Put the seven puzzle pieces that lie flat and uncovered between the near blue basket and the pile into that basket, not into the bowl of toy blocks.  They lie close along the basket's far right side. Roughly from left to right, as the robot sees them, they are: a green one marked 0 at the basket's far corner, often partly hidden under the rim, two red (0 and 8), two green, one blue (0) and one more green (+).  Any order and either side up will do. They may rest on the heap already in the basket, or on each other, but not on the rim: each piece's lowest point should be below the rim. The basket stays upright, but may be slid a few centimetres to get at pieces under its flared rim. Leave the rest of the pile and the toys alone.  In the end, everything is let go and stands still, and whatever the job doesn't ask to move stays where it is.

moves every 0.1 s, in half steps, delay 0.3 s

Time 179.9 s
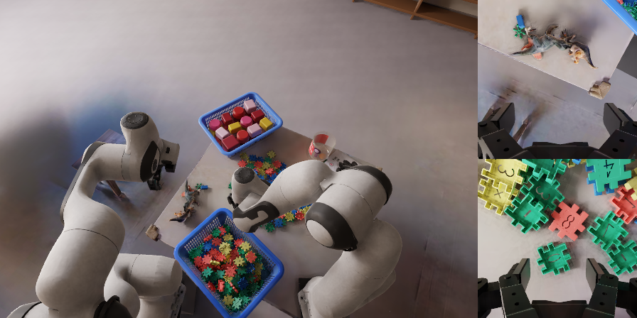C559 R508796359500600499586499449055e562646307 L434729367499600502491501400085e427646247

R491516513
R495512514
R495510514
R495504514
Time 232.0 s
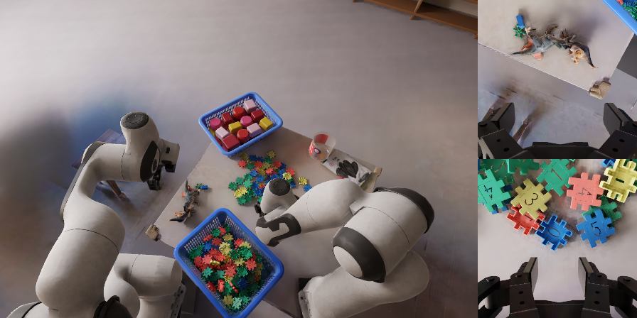C559 R534793347498600500580501440040e572639291 L434729367499600502491501400085e427646247

R502526516
R503528514
R505528513
R505526511
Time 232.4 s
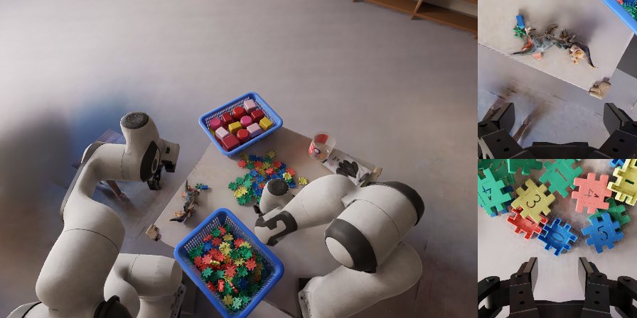C559 R533795348498600500580501440040e570640295 L434729367499600502491501400085e427646247

R507522511
R507516511
R505514511
R505512511
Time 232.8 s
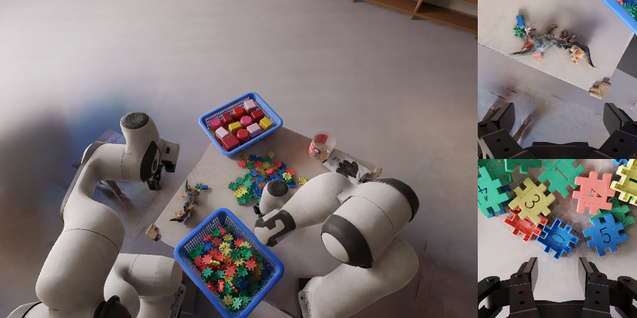C559 R533798348498600500580501440040e569641297 L434729367499600502491501400085e427646247

R505510513
R505510511
R502510510
R500510506
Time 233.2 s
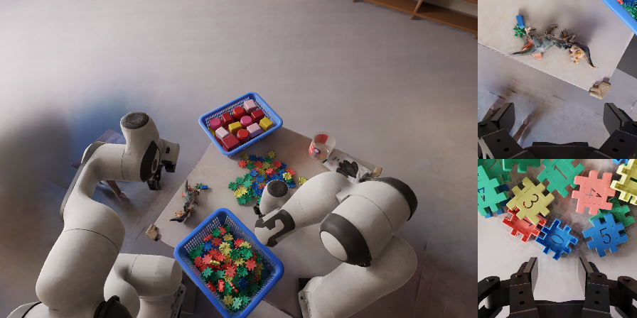C559 R534798348498600500580501440040e568641298 L434729367499600502491501400085e427646247

R497506503
R496502499
hold
R498496499
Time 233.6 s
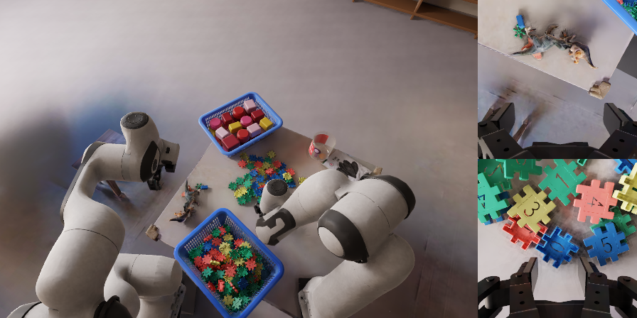C559 R534799350500600499581500441040e568642300 L434729367499600502491501400085e427646247

R500496498
R499496496
R499496496
R499496496
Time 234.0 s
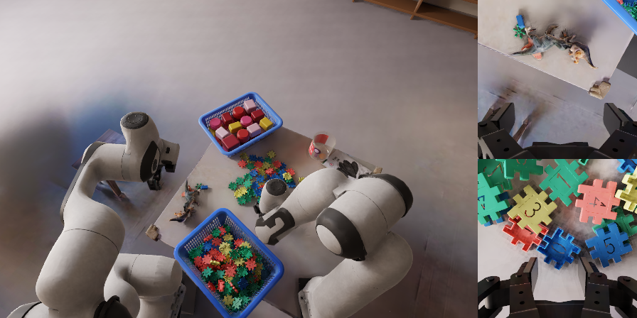C559 R534800350500600499581500441040e567642301 L434729367499600502491501400085e427646247

R499496496
R499496496
R499496496
R499496494
R498496492
R499498494
R501502496
R501504498
R503506497
R503508497
R505510497
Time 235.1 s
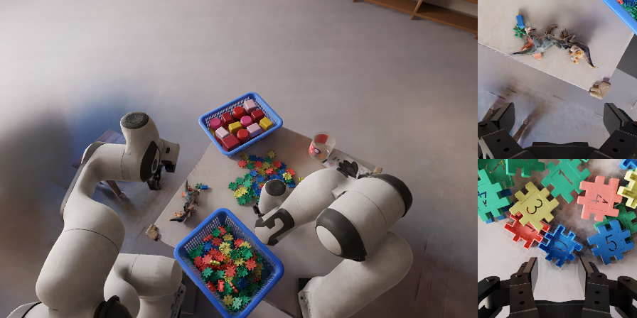C559 R533800349500600500581500441040e567642301 L434729367499600502491501400085e427646247

R505510497
R505510497
R506510499
R504510499
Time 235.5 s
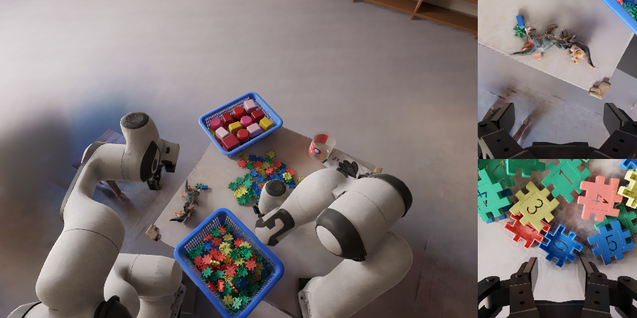C559 R533800349499600500581500441040e567642301 L434729367499600502491501400085e427646247

R504510499
R504508499
R502508501
R502504501
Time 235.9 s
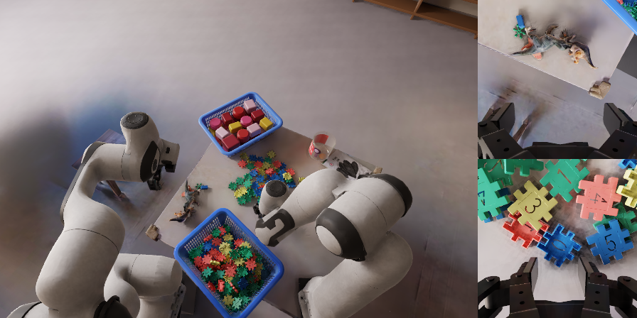C559 R534800349499600500581500441040e567642301 L434729367499600502491501400085e427646247

hold
hold
R499498504
R499498504
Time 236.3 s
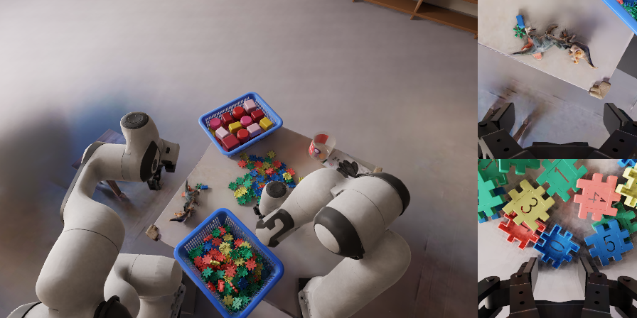C559 R534801349500600500581500441040e567643302 L434729367499600502491501400085e427646247

R499498504
R499498502
R499498502
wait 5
R502500500
R502500501
hold
hold
R502500501500500498460
R502500501500500498460
R502500500500500498460
R501500498500500500468
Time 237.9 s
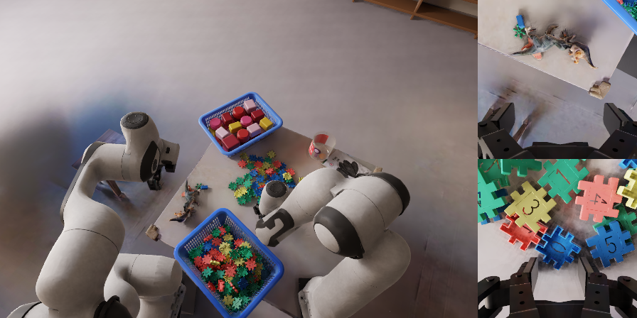C559 R534801349500600500581500441040e567643302 L434729367499600502491501400085e427646247

R500500498500500500468
R498500499500500500468
hold
hold
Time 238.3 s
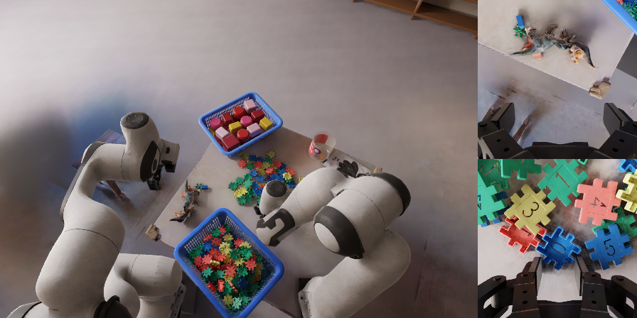C559 R534801349500600500581500441032e567643302 L434729367499600502491501400085e427646247

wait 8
R501500496
R500500492
R503484487
R505468486
R502428485501500498490
R500390484503500495490
R490352478507500494490
R485326473511500493490
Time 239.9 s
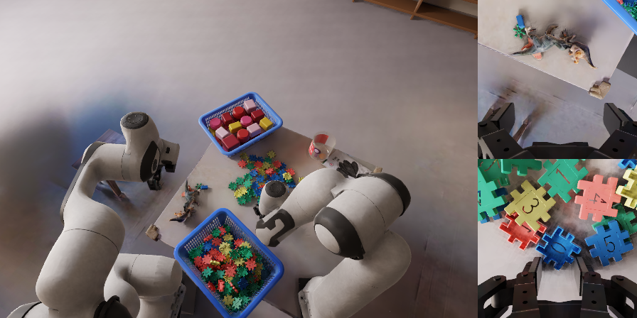C559 R534800349501600499581499441032e569641298 L434729367499600502491501400085e427646247

R470340446512498497490
R462364421510498499490
R444414386507498504490
R434458360500500508490
